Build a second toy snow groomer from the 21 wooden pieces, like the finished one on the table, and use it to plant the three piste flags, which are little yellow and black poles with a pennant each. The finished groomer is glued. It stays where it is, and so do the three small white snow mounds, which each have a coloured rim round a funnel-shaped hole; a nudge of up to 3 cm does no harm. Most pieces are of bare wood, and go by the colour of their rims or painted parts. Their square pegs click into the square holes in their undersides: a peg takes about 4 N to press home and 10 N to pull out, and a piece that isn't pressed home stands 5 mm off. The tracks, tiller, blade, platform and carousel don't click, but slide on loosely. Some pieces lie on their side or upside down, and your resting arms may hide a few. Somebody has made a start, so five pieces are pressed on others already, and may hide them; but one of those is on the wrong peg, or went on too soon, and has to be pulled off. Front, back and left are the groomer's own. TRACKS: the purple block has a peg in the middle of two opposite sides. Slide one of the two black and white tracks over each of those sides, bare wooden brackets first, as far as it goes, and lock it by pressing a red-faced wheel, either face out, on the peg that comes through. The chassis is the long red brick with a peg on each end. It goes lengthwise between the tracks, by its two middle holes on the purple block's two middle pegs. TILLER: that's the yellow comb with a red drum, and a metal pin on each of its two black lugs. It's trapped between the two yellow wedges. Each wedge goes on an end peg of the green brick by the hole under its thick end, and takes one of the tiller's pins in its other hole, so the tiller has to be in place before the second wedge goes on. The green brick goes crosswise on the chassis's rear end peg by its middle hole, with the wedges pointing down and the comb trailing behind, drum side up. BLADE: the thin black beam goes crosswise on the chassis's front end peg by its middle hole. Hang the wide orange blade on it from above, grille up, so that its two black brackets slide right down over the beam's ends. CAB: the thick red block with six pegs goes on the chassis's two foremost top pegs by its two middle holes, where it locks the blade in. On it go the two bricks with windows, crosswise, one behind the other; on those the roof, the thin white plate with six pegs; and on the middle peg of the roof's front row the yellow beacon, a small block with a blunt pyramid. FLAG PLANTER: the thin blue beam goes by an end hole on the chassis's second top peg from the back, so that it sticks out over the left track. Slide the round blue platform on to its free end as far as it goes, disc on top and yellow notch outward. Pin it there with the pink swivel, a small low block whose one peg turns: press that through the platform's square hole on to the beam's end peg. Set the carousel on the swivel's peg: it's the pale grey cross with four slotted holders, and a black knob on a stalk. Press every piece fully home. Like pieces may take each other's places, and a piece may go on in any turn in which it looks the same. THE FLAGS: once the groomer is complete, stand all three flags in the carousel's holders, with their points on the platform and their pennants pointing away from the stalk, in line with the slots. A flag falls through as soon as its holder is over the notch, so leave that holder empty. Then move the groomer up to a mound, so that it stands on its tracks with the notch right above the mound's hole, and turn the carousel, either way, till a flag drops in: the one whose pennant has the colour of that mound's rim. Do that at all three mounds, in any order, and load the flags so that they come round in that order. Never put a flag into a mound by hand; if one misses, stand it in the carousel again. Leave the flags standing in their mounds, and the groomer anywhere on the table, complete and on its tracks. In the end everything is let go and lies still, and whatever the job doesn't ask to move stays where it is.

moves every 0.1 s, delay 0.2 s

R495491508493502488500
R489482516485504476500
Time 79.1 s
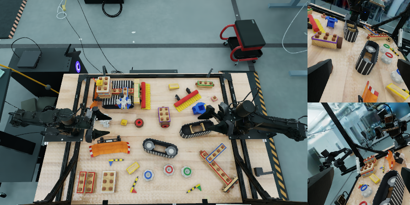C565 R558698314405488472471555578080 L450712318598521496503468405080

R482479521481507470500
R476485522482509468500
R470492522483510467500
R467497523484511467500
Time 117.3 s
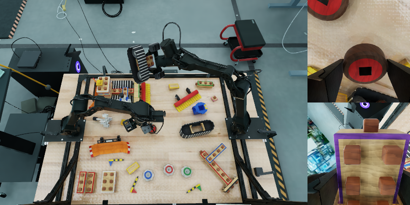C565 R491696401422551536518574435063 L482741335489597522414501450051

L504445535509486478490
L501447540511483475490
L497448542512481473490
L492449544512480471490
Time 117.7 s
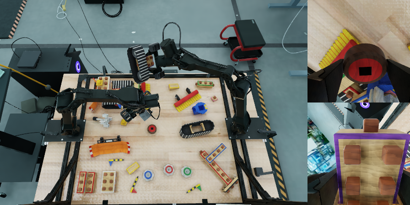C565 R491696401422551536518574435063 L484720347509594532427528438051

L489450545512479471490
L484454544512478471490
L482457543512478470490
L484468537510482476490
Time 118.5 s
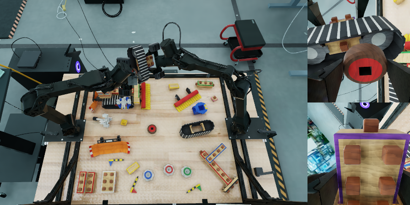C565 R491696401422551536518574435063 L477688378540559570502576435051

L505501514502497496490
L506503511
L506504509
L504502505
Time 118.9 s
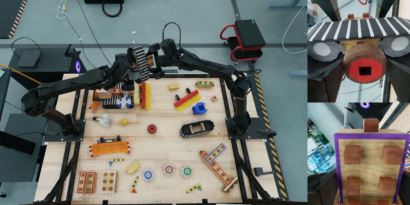C565 R491696401422551536518574435063 L478687385541553574514577438051

L502500501
hold
hold
hold
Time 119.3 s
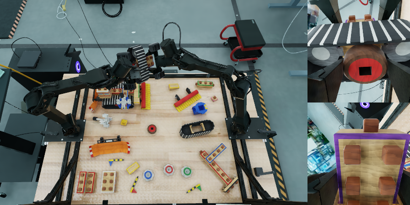C565 R491696401422551536518574435063 L479688386541553574513577438051

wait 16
L502501504
L505502507499499499490
L504501506
L502500502
hold
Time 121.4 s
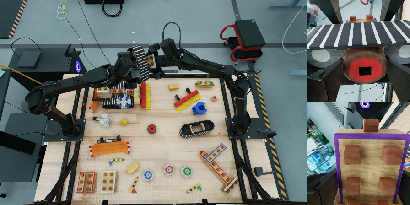C565 R491696401422551536518574435063 L480688388540553575514577438051

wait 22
L501501501
L502503502500501500490
L503503502
L503503502
L504503504
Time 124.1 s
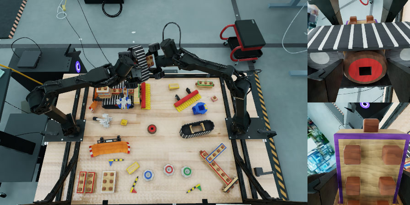C565 R492696401422551536518574435063 L481689389541553574514577437051

L505504506
L505505506500501500490
L505506507500502500490
R499499498 L505508508500502499490
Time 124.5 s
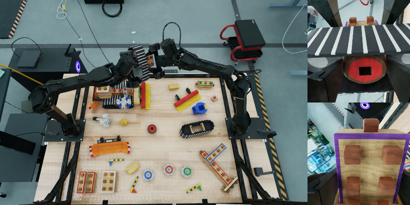C565 R492697402422551537518574435063 L482690391541553574514577438051

L505509508500502499490
R499499497 L505509508499502500490
R498498497 L505510508499502500490
R497497495 L505510508500502500490
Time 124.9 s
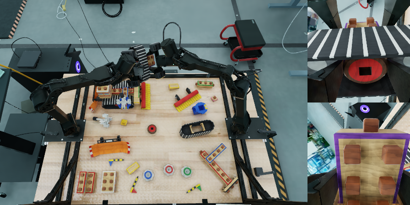C565 R493698404424553539518574434063 L484692394544552573514577437052

R496496493 L505511508500502499490
R495494492501497502490 L504508505
R494494491501497502490 L502505502
R493494490500496502490 L501505500
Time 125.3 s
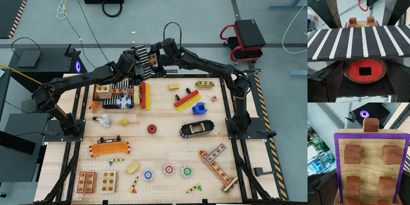C565 R495700406427554541517573434063 L486694396546551573514577437051

R494492489500496502490 L501504500
R493493489500496502490 L497498494499499502490
R493492489500497503490 L493492488499498503490
R494493490500497502490 L491488484500497502490
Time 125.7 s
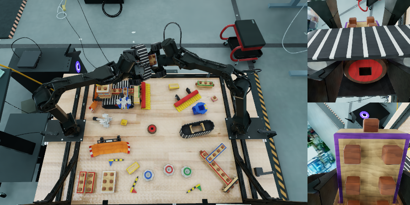C565 R495700406426554541517573434063 L485694396546552573514577437051

R495495493500497501490 L490488483500496502490
R497496496 L494493490
L498497497
R502503503
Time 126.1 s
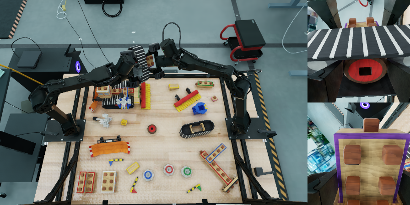C565 R491696401422551535518574435063 L482690390541553574514577437051

R502502502
R501501501
R501501502
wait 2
L500500500500500500514
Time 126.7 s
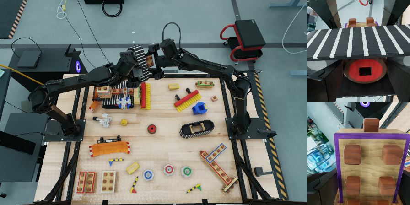C565 R491696401421551535519574435063 L482690390541553574514577437051

L500500500500500500508
L500500500500500500506
hold
R499500498
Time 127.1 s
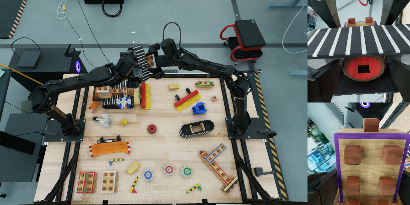C565 R492696402422551536518574435063 L482690390541554574514576437059

hold
L497496494
L493492488
L489486480
